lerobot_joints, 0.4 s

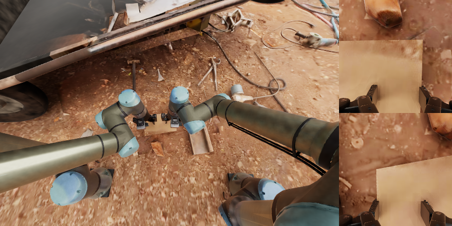R joints 121 -76 118 -137 -84 31, 355 -3 62, 0 12 -99, -1 99 12, 61. L joints 37 -87 134 -142 -93 -62, 342 143 59, 1 -9 -100, -16 98 -9, 61. Camera 89 -14 759, 43 3 -90, 3 -100 -2
{"right_j1.pos": 120.6, "right_j2.pos": -75.6, "right_j3.pos": 118.4, "right_j4.pos": -136.7, "right_j5.pos": -84.4, "right_j6.pos": 30.8, "right_grip.pos": 70, "left_j1.pos": 36.7, "left_j2.pos": -87.1, "left_j3.pos": 133.6, "left_j4.pos": -141.6, "left_j5.pos": -92.8, "left_j6.pos": -61.9, "left_grip.pos": 69}

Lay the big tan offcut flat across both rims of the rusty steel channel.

{"right_j1.pos": 119.5, "right_j2.pos": -77.0, "right_j3.pos": 119.4, "right_j4.pos": -136.4, "right_j5.pos": -83.9, "right_j6.pos": 29.3, "right_grip.pos": 69, "left_j1.pos": 35.5, "left_j2.pos": -86.8, "left_j3.pos": 132.4, "left_j4.pos": -141.4, "left_j5.pos": -93.1, "left_j6.pos": -63.2, "left_grip.pos": 69}
